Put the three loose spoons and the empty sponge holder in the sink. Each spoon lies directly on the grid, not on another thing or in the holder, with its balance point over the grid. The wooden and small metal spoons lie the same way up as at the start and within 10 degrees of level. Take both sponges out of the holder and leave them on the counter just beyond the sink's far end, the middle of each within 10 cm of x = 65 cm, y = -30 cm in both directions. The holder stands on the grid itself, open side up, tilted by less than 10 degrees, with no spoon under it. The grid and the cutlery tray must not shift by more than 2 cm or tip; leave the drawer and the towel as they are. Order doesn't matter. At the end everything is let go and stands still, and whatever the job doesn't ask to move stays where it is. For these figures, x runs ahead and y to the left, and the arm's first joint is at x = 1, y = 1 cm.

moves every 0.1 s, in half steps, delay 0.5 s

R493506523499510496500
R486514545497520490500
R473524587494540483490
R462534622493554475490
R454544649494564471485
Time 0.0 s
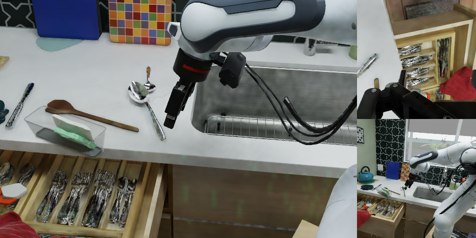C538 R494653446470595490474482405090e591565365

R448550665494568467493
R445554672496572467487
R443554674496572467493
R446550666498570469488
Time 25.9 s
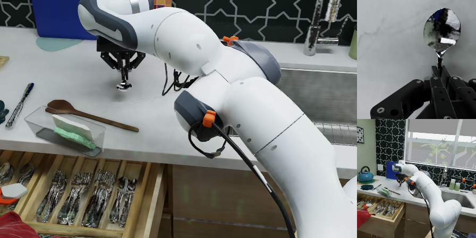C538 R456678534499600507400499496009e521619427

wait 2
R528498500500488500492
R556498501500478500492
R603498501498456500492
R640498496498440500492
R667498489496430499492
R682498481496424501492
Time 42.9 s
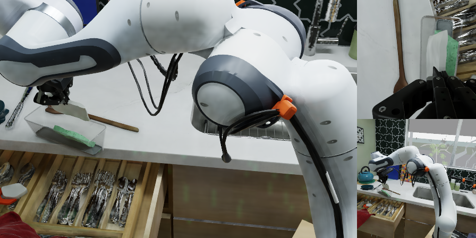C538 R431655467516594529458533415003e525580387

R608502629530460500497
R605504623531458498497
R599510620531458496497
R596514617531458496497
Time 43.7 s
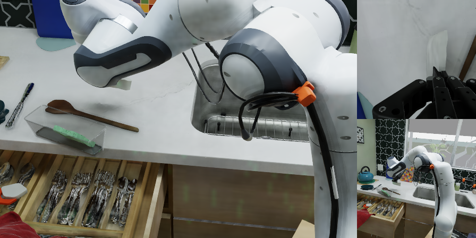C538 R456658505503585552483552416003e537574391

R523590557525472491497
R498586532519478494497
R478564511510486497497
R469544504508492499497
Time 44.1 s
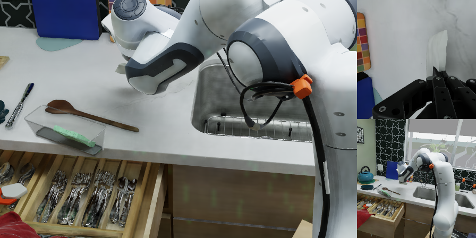C538 R473663524495576564499564424003e539574395

R469522502506494501497
R473506507506496501497
R477498509504496501497
R479494509504496501497
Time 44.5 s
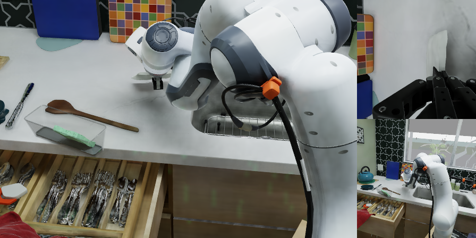C538 R480676531490570571510571431003e535579400

R479496509504496501497
R481496510
R483498508
R487502506
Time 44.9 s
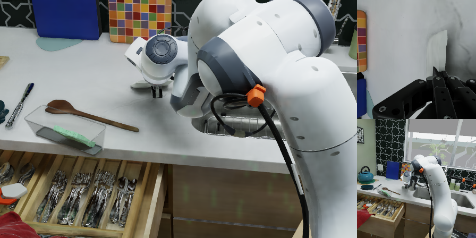C538 R478679530490570571510572431003e531581401

R492504503
R496504501
hold
hold
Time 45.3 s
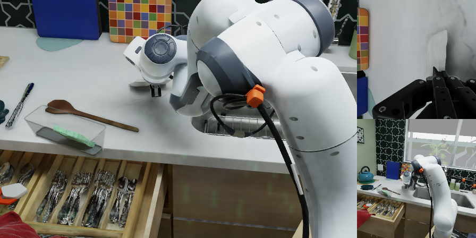C538 R477678531489569572511573432003e530582401

hold
hold
hold
hold
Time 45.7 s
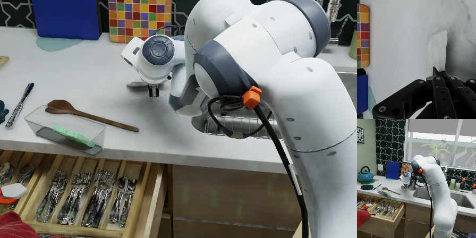C538 R475679532489568572512573433003e530582401

hold
hold
R500498498500500500533
R500498498500500500533
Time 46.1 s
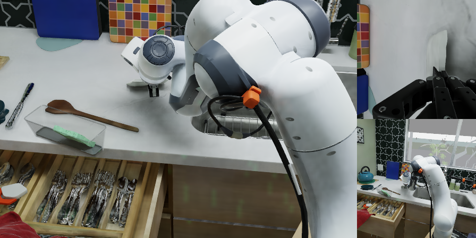C538 R476679532489568572511573433003e530583402

R500498498500500500531
R500496498500500500521
R501496496500500500512
R501496496
R505482480
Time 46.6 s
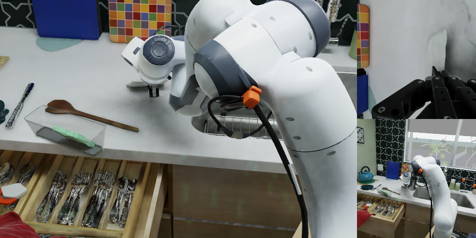C538 R476679532489568572511573433015e530583402

R507466463
R496458439493496493500
R489460418486494486500
R465466397473484474513
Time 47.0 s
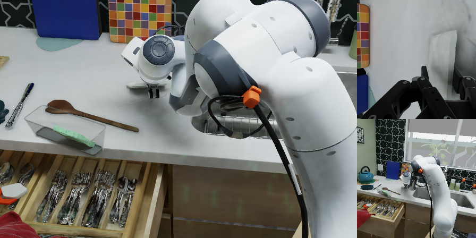C538 R476679532489568572512573433036e530582401

R470480407473484476513
R455486393462476467511
R445494380453468460510
R427494365443460456509
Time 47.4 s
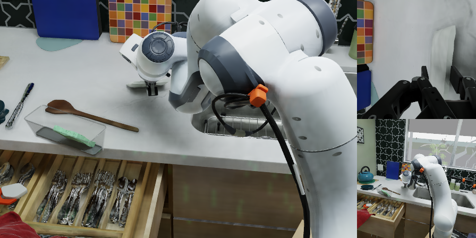C538 R473674528488569572514573433036e533579399

R409488361439454458516
R401486362439450460509
R396490367436446463517
R391496375434446467509
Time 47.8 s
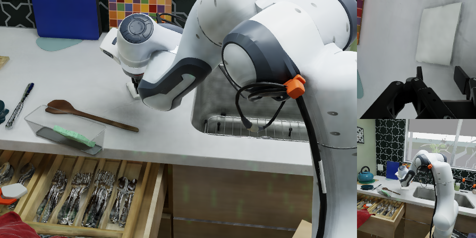C538 R465669514493580559530558425051e539574394

R388504385433446473516
R385510392434448479508
R398518416443456487512
R410520434453464492508
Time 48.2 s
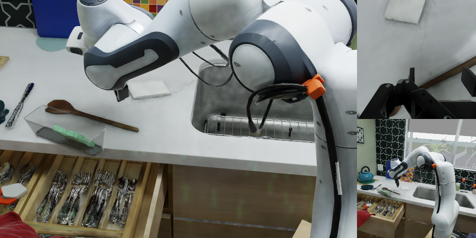C538 R452663491501594533557526423070e537574393

R436524463466476496500
R456524480476486499500
R473522490484490502500
R481520489486494502500
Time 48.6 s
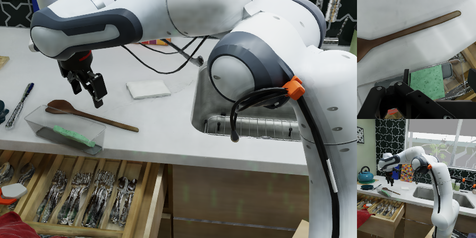C538 R438659472510599506576496436086e529581396

R484518486486494502500
R486520482488496502500
R487520488490496501500
R491516493494498501500
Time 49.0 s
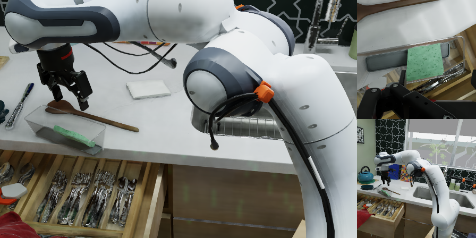C538 R432660469513599498581489442089e522588401

R496508497
hold
R502496500
R502496498
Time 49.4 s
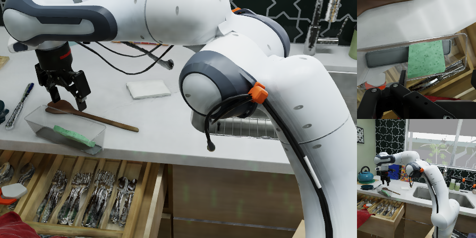C538 R431661468512599494582487444089e521590403

R502496498
R504498497
R504498497
R504498497
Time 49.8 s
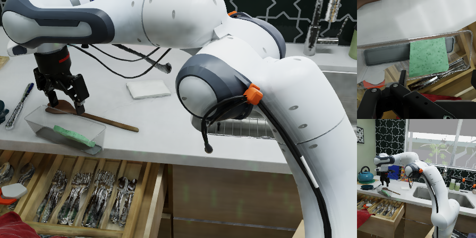C538 R430662468511599492582486445089e520591403

R504498497
R504498497
R504498497
R504500497
R504500497
R504500497
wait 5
R498502502
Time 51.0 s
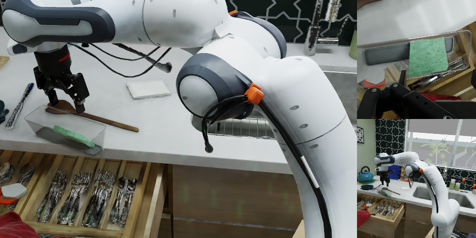C538 R430662467511599492582486445089e520591403

R496502503
R497524508
R498546512
R500568512
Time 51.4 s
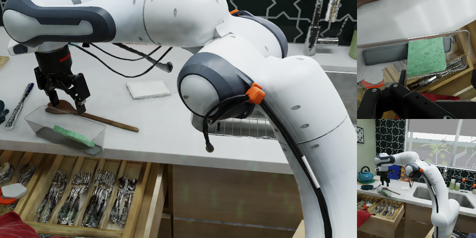C538 R431662467512599492582486445089e520591403

R502578512502498500500
R503582508
R503580506
R503566506
R501554506
R499542508
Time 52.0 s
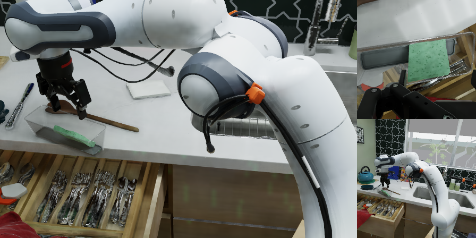C538 R431669467512599492582486445089e520591403

R497536508
R497524510
R495516509
R493508509502498500460
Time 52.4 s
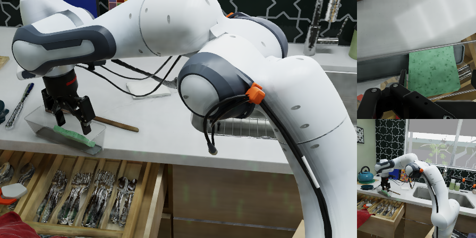C538 R433679467512599492582485445089e520591403

R492506511502498500460
R492506511502498500460
R492506511502496500460
R493506509500496500460
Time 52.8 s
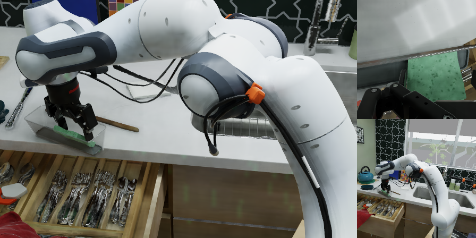C538 R433683467512599492582485445089e520591403

R495506509500498500460
R493504507500500500460
R495504505500500500460
R496502503
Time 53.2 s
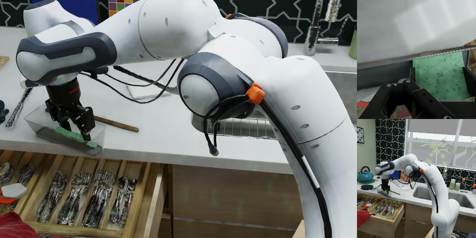C538 R433683467512599492582486445062e520591403

hold
hold
hold
hold
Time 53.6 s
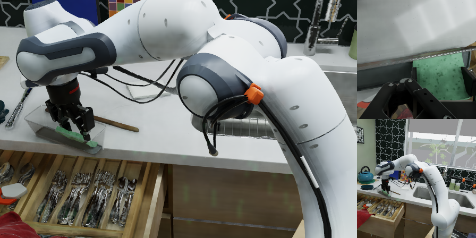C538 R433683468512599492583486445062e520591403

R503500496
R503500496
R503500496
R504482497
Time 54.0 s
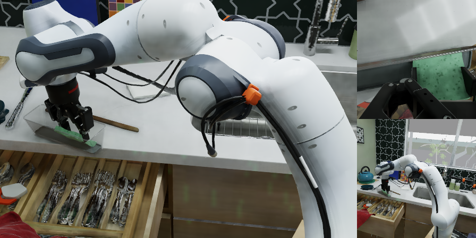C538 R432683468511599493583486445062e519592404

R504464497
R505434495
R503406496
R504394497
R505392495
R507420495
R507450495
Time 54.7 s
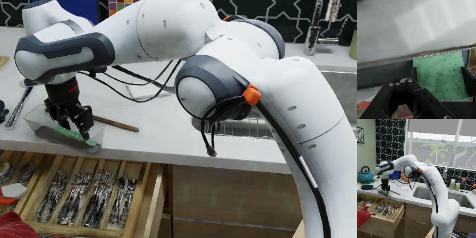C538 R432681468512599492583485446062e520592404

R507474495
R509486495
R507486495
R507488495
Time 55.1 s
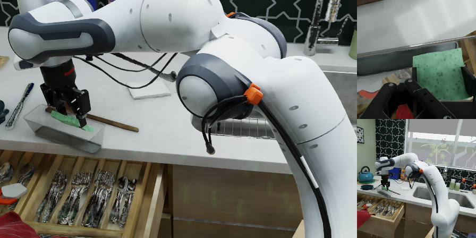C538 R432668468512599492583486446062e520591403

R505490495
R504494497
R504500497
R504504497
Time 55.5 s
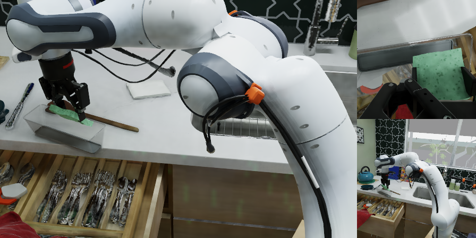C538 R432666468512599492583486446062e520591403

R503504496
R500504498
hold
hold
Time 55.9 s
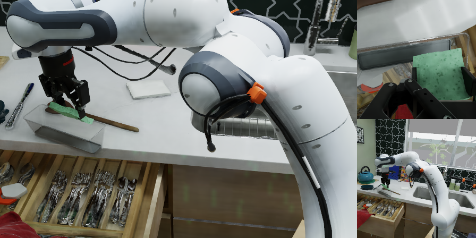C538 R432665468512599492583486446062e521590403

hold
hold
hold
hold
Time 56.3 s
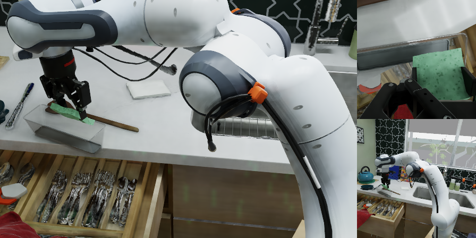C538 R433665467512599492583485446062e521590402

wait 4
R524500519506502497490
R547500540513506494490
R587500572522510487490
R619500596531512482490
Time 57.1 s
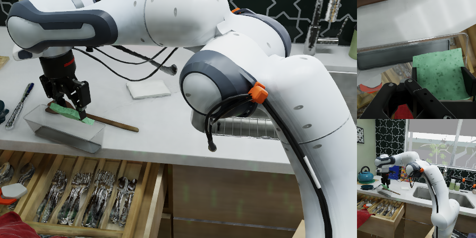C538 R433665468512599492583486446062e522589402

R639502609535516478490
R645506610537516479490
R645518608539516479490
R644528603541516479490
R627556591541516481490
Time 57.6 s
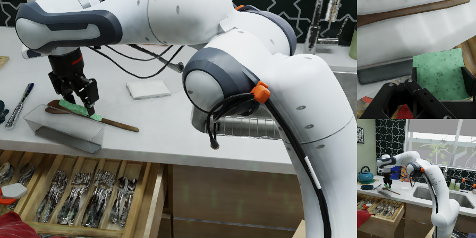C538 R441666477515599499580487441062e524587402

R613578579539514483490
R572582550532510486490
R539576525526508489490
R511556509517504492490
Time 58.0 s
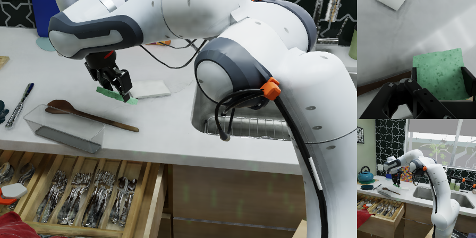C538 R463668496526595516573491432062e529583401

R495540505513502494490
R491520511509500495490
R490508515509498495490
R492500517509498495490
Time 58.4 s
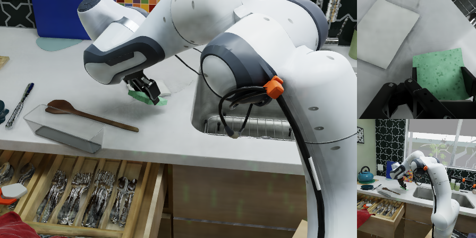C538 R479681505533590528568498426062e531581401

R492498517509498495490
R492498517507498495490
R492498515507498495490
R490500515504500497490
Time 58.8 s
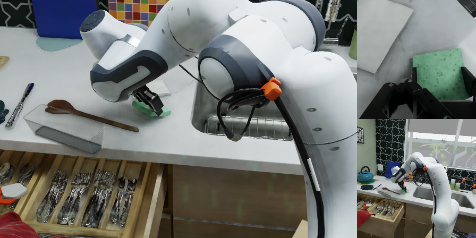C538 R479686504534589529567499426062e530582401

R490500513
R491500511
R493500507
R497500504
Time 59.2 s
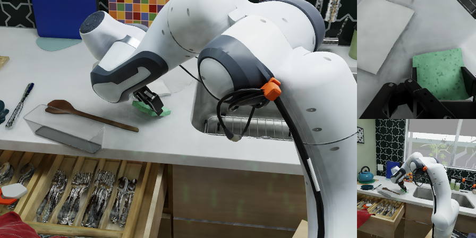C538 R479685505535589531567499426062e530582401

hold
hold
R504498497
R504498497
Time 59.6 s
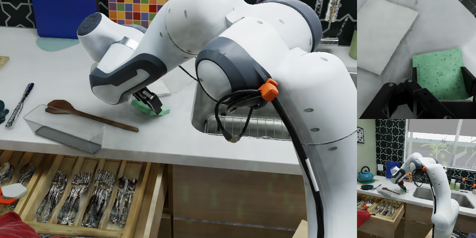C538 R478686506535588532567500426062e529583401

R504498497
R503498496
hold
hold
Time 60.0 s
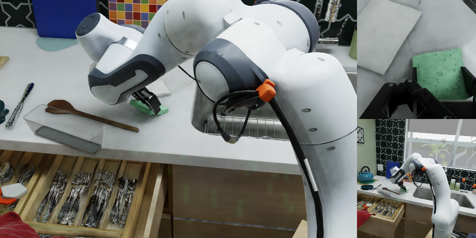C538 R477686507536588533567500426062e528583401

hold
R500498498500500500527
R500498498500500500527
R500498498500500500527
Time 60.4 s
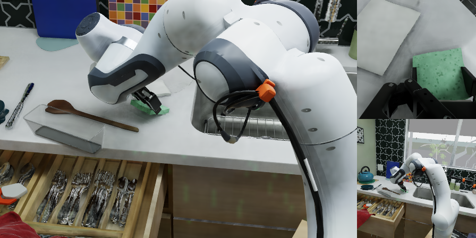C538 R478686506536587532567500426062e528583401

R500498498500500500520
R500498498500500500511
hold
R493478491
